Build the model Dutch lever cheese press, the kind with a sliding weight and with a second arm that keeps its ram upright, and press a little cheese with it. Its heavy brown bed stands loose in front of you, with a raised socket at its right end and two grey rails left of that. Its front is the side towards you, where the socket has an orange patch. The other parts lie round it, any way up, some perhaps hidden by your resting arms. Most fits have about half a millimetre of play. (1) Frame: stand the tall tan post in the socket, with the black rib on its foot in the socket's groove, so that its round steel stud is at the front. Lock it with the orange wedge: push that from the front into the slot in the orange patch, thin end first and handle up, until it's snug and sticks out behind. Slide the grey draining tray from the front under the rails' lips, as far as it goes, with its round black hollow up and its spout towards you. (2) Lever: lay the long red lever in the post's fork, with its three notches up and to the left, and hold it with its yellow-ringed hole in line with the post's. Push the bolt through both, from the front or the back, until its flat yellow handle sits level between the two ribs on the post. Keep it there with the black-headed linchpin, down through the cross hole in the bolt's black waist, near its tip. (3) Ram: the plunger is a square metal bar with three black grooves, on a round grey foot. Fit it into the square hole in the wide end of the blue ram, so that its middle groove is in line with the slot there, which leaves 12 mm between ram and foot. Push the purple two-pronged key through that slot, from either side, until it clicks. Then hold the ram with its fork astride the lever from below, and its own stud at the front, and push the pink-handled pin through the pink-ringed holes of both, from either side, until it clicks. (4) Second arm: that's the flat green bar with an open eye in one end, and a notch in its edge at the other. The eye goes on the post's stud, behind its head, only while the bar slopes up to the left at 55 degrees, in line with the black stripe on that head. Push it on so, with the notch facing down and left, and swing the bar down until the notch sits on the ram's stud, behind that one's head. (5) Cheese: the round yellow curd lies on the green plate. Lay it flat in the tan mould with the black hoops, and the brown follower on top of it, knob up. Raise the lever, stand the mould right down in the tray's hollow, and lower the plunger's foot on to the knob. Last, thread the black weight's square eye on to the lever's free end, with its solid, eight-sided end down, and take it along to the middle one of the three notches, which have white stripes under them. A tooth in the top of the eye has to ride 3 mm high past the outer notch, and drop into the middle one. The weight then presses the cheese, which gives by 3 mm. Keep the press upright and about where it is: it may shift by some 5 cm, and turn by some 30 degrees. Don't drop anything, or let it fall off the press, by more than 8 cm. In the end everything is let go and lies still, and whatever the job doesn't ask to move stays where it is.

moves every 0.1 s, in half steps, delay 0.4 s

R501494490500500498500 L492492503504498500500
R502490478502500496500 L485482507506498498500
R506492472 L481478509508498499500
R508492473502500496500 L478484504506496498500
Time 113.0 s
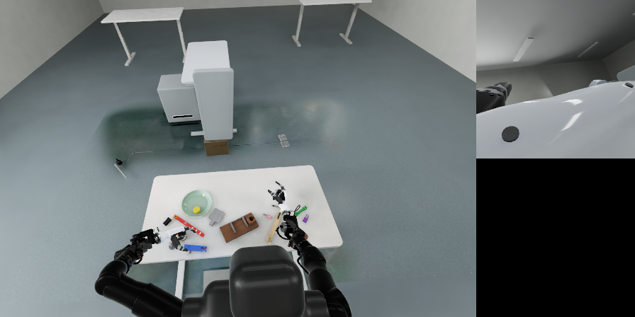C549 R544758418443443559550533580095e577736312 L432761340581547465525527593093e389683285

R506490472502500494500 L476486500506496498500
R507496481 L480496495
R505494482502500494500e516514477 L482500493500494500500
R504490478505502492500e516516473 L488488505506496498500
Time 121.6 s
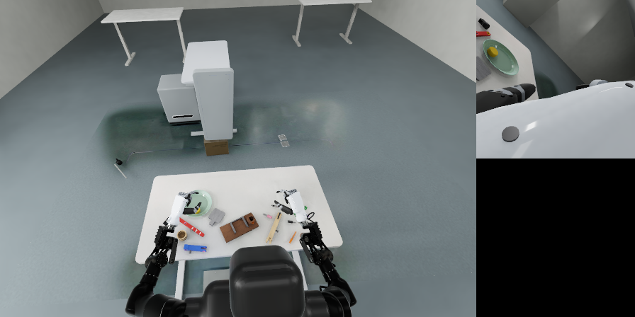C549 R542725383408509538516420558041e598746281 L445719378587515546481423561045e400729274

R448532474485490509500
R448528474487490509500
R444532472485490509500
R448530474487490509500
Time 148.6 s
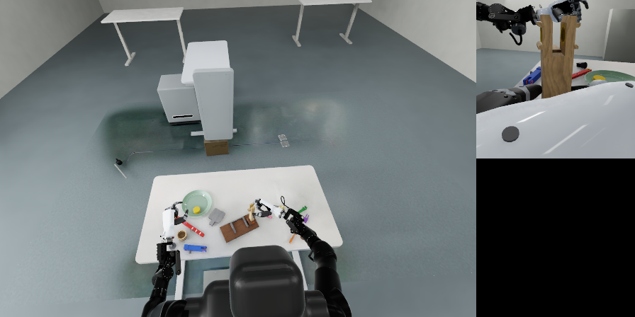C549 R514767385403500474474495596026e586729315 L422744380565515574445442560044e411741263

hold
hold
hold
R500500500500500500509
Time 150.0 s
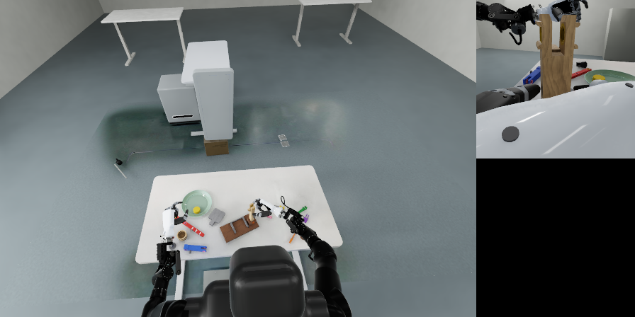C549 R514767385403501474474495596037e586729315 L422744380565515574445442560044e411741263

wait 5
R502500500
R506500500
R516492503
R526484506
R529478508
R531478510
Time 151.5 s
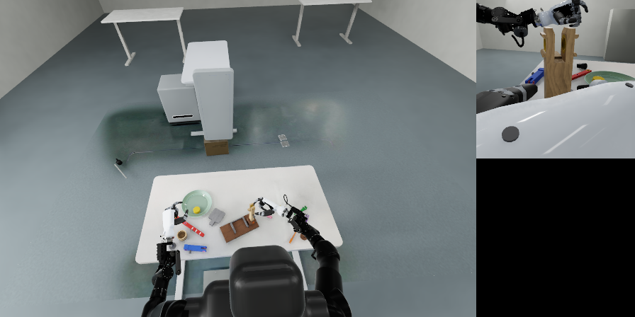C549 R518764386404501473473496596041e590727314 L422744380565515574445442560044e411741263

R521498482474514526500
R519500481476514526500
R519500483476512524500
R519500483476510524500
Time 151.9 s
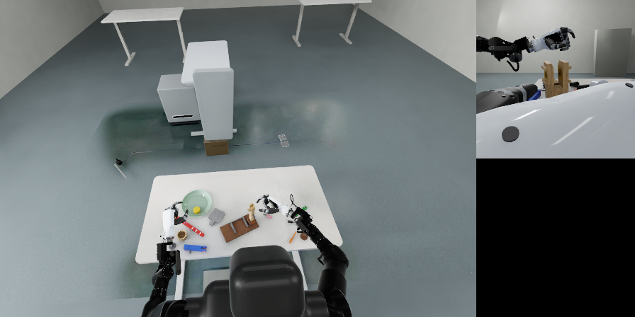C549 R522756386403487481481500598041e596728311 L422744380565515574445442560044e411741263

R519500483476510526500
R517504483474510526500
R515506483474510526500
R515504483476510526500
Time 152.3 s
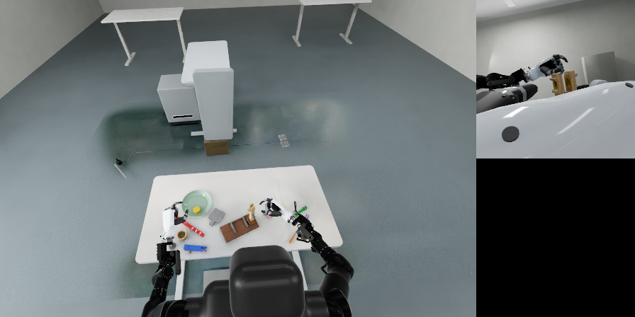C549 R526754382407463496489517598041e600733302 L422744380565515574445442560044e411741263

R515506483476508526500
R515508483476506528500
R515508483476506528500
R513508483476506528500
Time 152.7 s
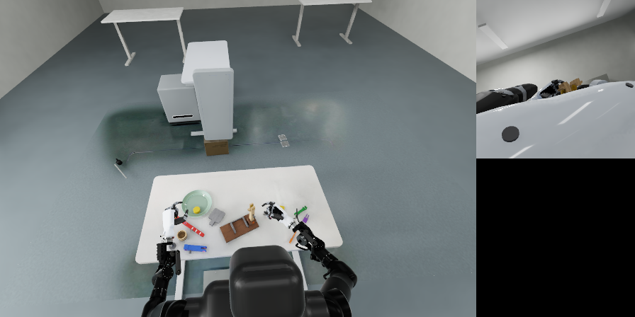C549 R528753379417446511491532594041e602736296 L422744380565515574445442560044e411741263

R513508481476504528500
R511510481476504530500
R513510483478504530500
R511510483478502530500
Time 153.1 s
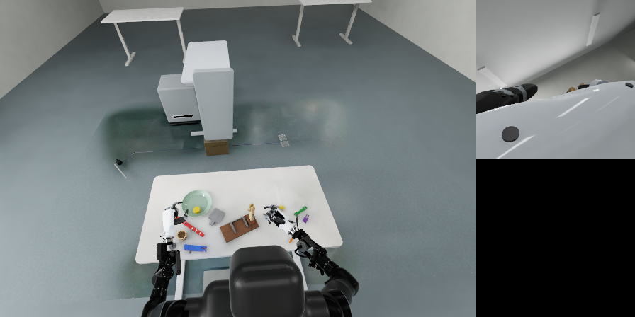C549 R531753376430433525488546588041e603739290 L422744380565515574445442560044e411741263

R511512483478502530500
R511512483478502530500
R513512483480504531500
R513512483482504531500
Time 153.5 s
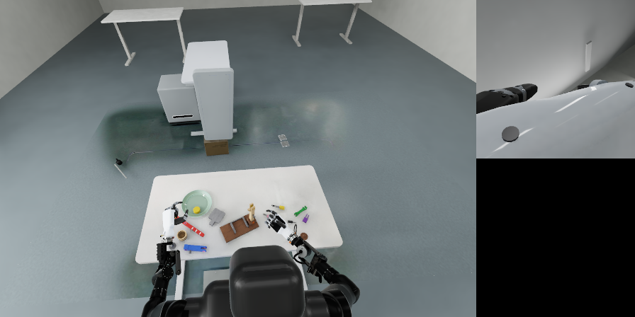C549 R533753373448424539478556580041e602742284 L422744380565515574445442560044e411741263

R511516481480502533500
R511514483480502533500
R511514483482504533500
R513514483484504533500
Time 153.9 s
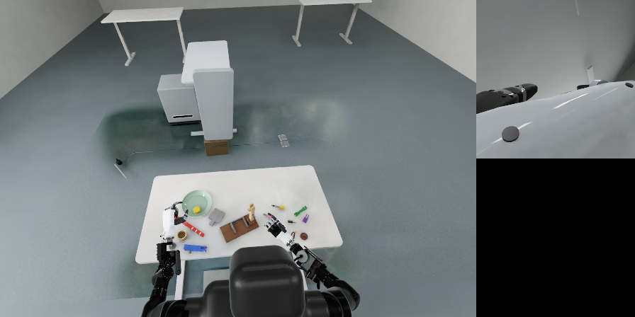C549 R536754369466421551467561572041e601744279 L422744380565515574445442560044e411741263

R511518483484504533500
R513518483482504533500
R513520483482504533500
R511518483484506533500
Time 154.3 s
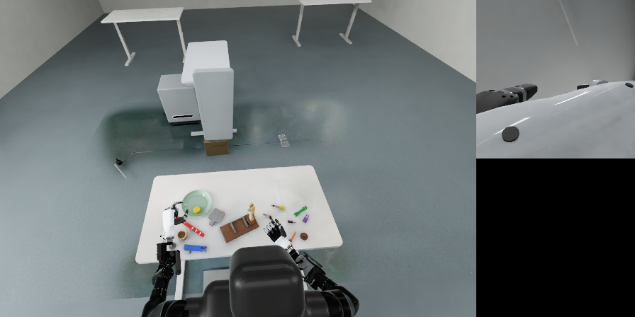C549 R538756367484423561455561565041e600746275 L422744380565515574445442560044e411741263

R511520483486506533500
R511520483486506533500
R513522483484508533500
R511522481484508533500
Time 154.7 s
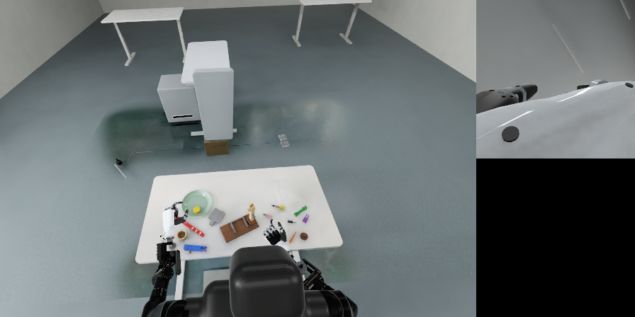C549 R541758363507431572441555559041e597748270 L422744380565515574445442560044e411741263

R509522483484508533496
R511522483486510533500
R511522483486510533500
R511526483484510533500
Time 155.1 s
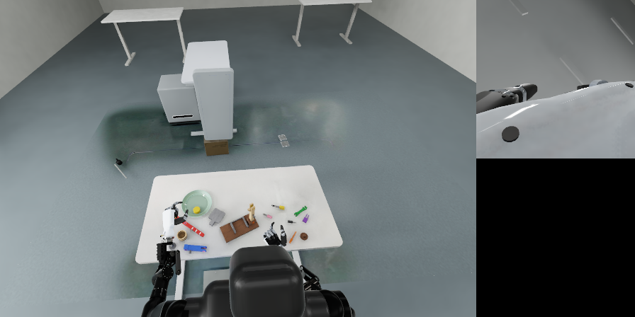C549 R544762361527443578431545557041e594750266 L422744380565515574445442560044e411741263

R513524483484512533500
R513524483484512533500
R513526483484514531500
R513528483482514531500
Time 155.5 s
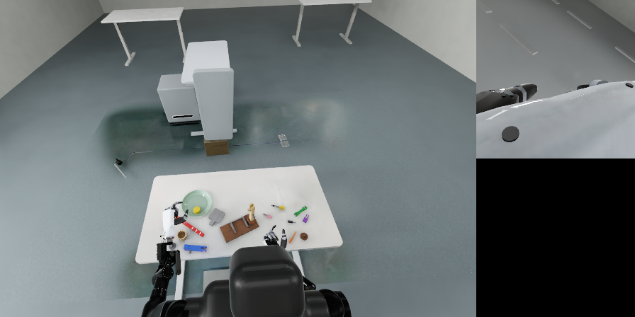C549 R547766358544461581425534557041e590751261 L422744380565515574445442560044e411741263

R511530485482514531500
R513530485482514529500e495500490
R513532485480514529500e500498494
R515530487482514527500
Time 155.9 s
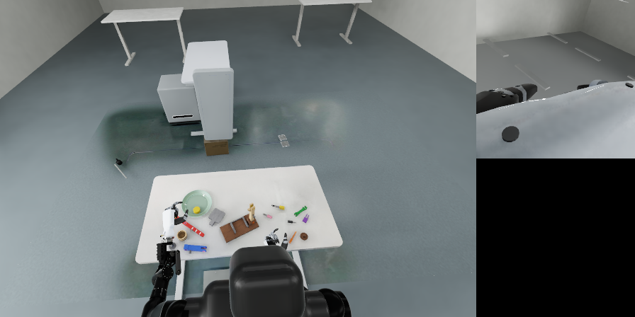C549 R551770355558483579424524561041e587752257 L422744380565515574445442560044e411741263

R517532485480514527500
R515536485478514528500
R517540487478514524500
R515538489480512521500e506500504
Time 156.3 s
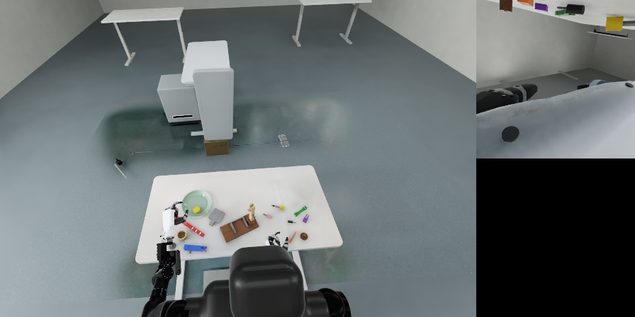C549 R554777353567508573426516566041e585752254 L422744380565515574445442560044e411741263

R511528493487510515500e513498511
R512516501493506508500
R512516501494504506500
R510516501494502506500
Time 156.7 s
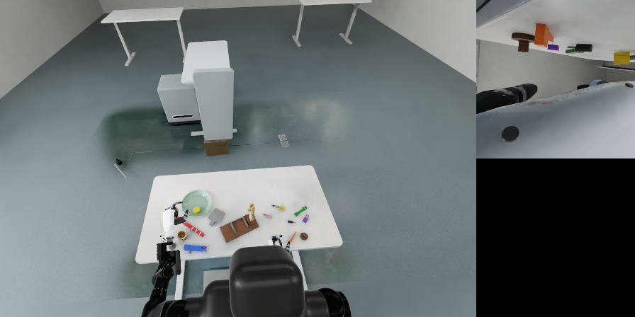C549 R558785351571532563431513571041e583752251 L422744380565515574445442560044e411741263

R508514501496502504500
R508512501496502504500
R508514501496502504500e515498513
R508512501496502504500e517498515
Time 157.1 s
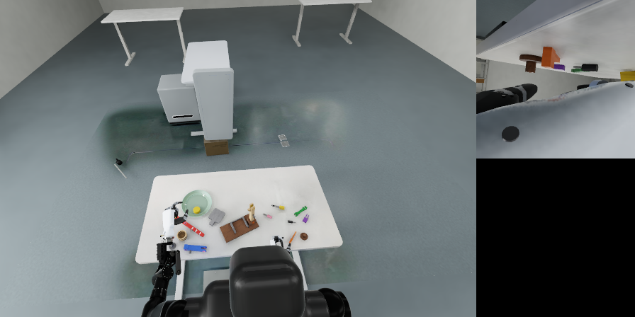C549 R560789350571541557433513573041e585752253 L422744380565515574445442560044e411741263

R510508503
R506504500
hold
hold
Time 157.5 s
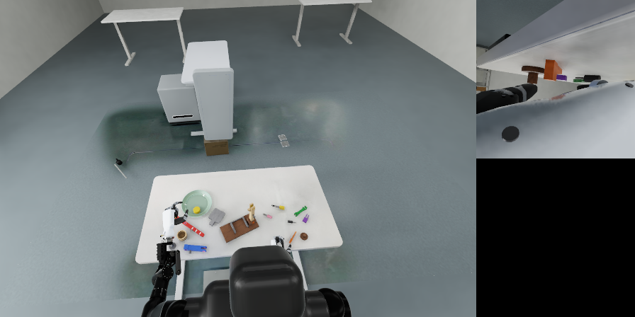C549 R561792350570546555434513574041e585752254 L422744380565515574445442560044e411741263

hold
R518508507498502502500
R531516512
R527514512
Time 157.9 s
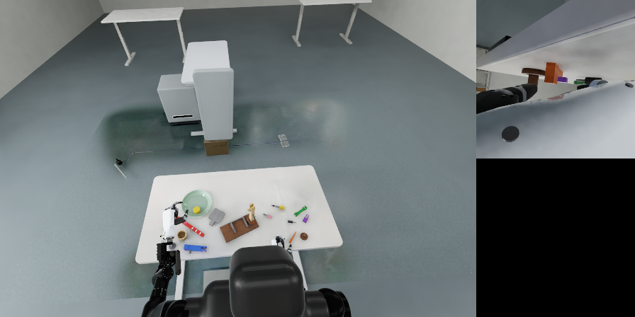C549 R562793351570546554434513574041e586752255 L422744380565515574445442560044e411741263

R517510511
R509504509502498498488
R506502506502500498488
R504502502500500500487
R502500504500500502491e511498513
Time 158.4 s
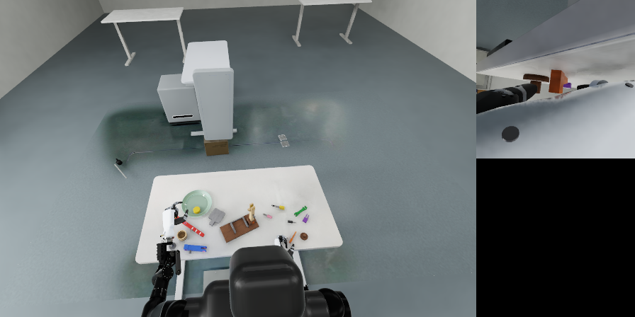C549 R566795352570547553434514574041e588752255 L422744380565515574445442560044e411741263

R502500504500500500491e513498513
R504498506502500498495
R502500502500500500487
R500500500500500500489
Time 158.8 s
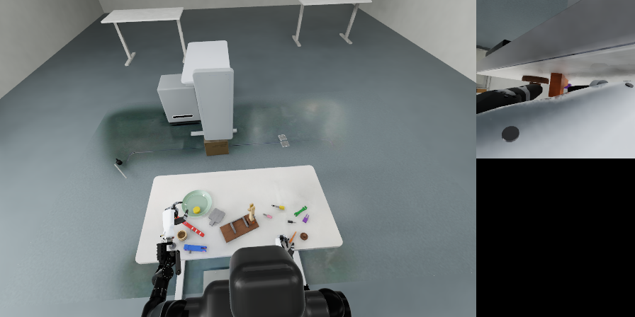C549 R568797353570547554434514574023e588752256 L422744380565515574445442560044e411741263

R498500500500500500494
R498500500500500500494
R498500500500500500494
R500486500
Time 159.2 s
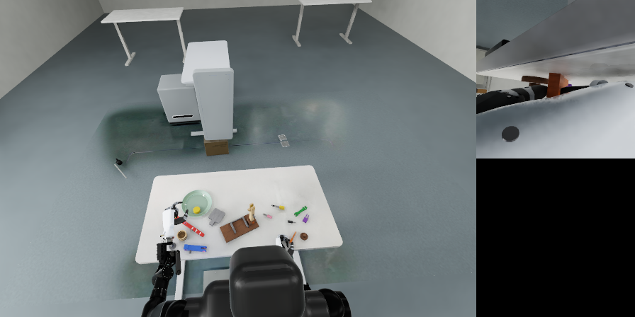C549 R568796354570547554434513574010e589751258 L422744380565515574445442560044e411741263

R500474500
R500464500
R502460498
R502474498
R502492498
hold
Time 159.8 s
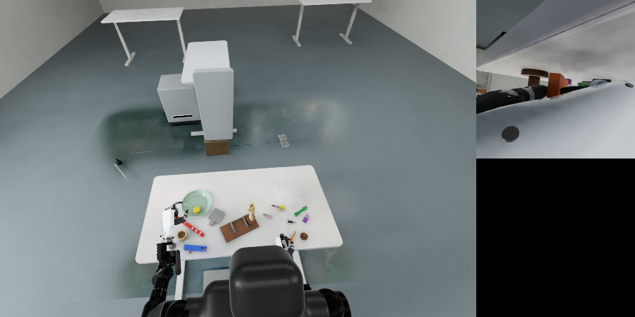C549 R568794354570547554434513574010e590751258 L422744380565515574445442560044e411741263

hold
hold
hold
R486486499500488500494
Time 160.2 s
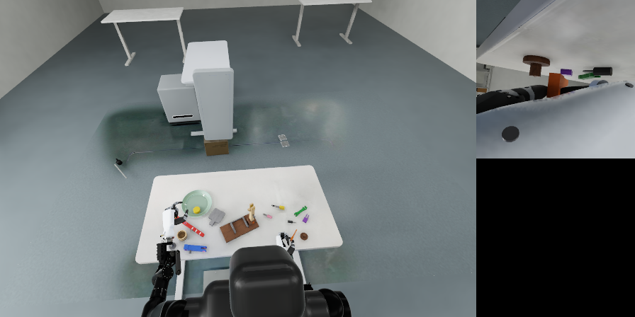C549 R568789354570547554434513574010e593750258 L422744380565515574445442560044e411741263

R470472500500476500494
R464476499500468500494
R460488499500466500494
R460496499500466498494
R460498503502466498494
R460498505502466500494
R460502505500466500494
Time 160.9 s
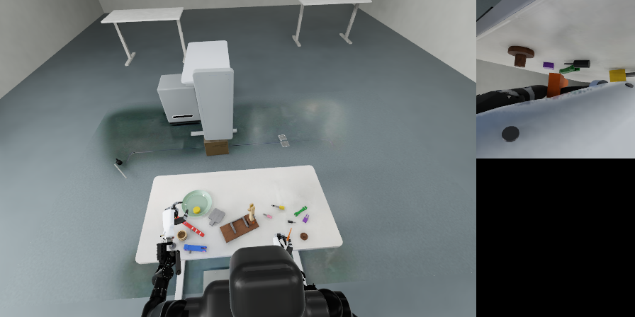C549 R561785354559547565422513561010e599747258 L422744380565515574445442560044e411741263

R457504507500466498494
R457504509502466498494
R457502509502466500494
R459504511502466500494
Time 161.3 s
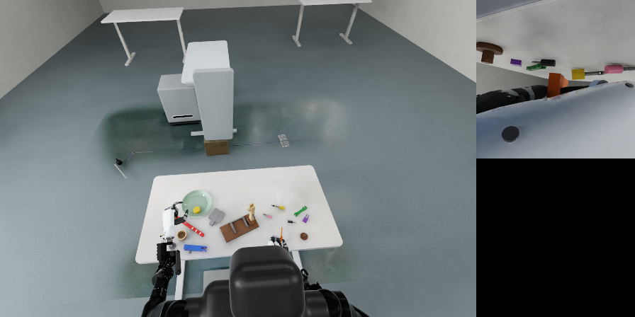C549 R551785353540548578409513539010e604743261 L422744380565515574445442560043e411741263

R457504513502466498494
R455504515502466498494
R454502519502468500494
R462502521502474500494
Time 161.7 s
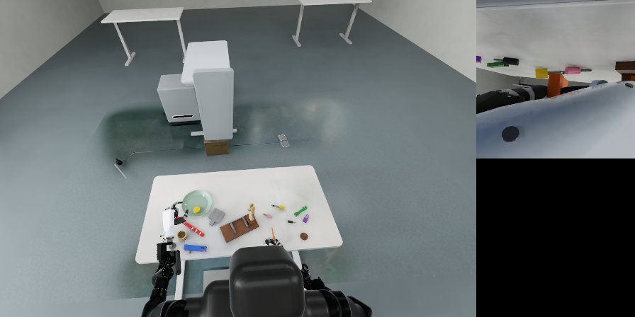C549 R543786353522548585402513518010e607741266 L422744380565515574445442560044e411741263

R469500518502480500494
R473500518502486500494
R479498518502490500494
R481496517502492502494
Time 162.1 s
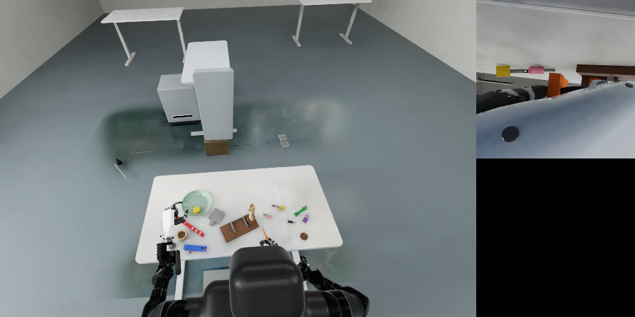C549 R532789355498548588401513491010e607740275 L422744380565515574445442560043e411741263

R485498513500494502494
R487500511500494500494
R487498511500494500494
R485498511502494500494e487508507
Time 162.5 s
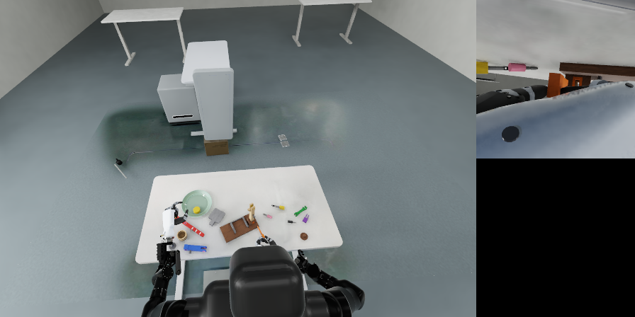C549 R527789358490547588403514481010e605741281 L422744380565515574445442560043e411741263

R487498509e488508505
R492500505
R496498502
R498496502
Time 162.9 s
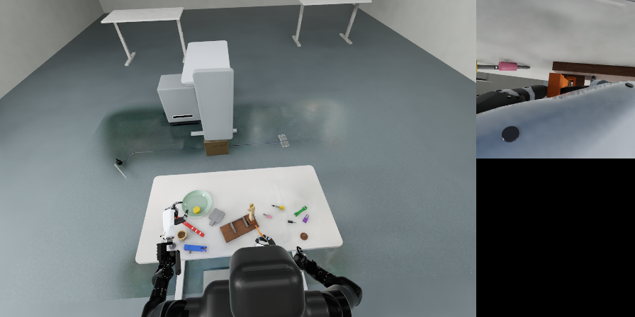C549 R525789360486547587404514477010e604741283 L422744380565515574445442560043e411741263

hold
hold
hold
R495498510
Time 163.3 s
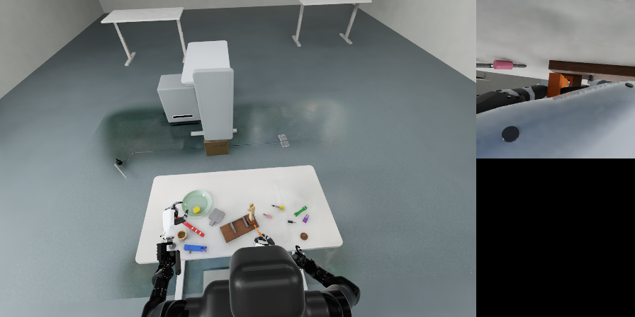C549 R524789361485547587404514476010e603742284 L422744380565515574445442560043e411741263

R491500515498502502494
R491500515
R493498512
R495500510
R495500510
R493500510
R493500512
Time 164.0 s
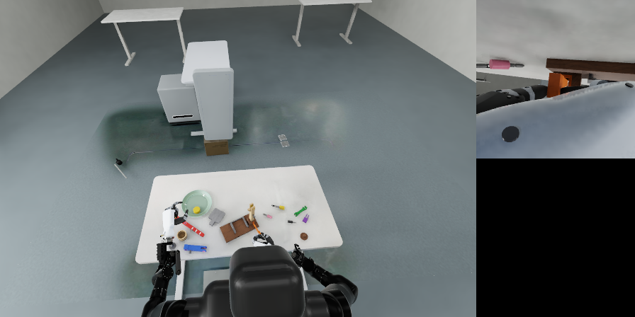C549 R523789363485547587404513477010e601742285 L422744380565515574445442560043e411741263

R493500514
R493498516
R495498510
R495500510
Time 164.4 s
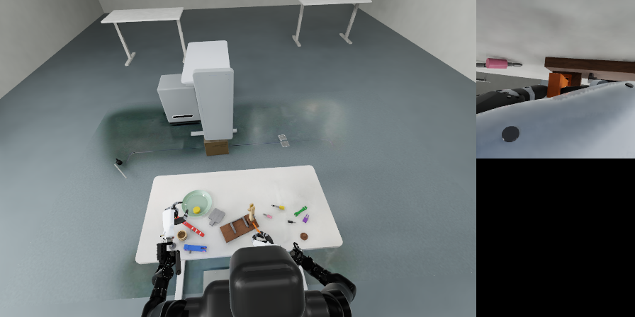C549 R522790365485547587404513477010e600743287 L422744380565515574445442560043e411741263

R493502512
R493500512
R493498512
R493498512
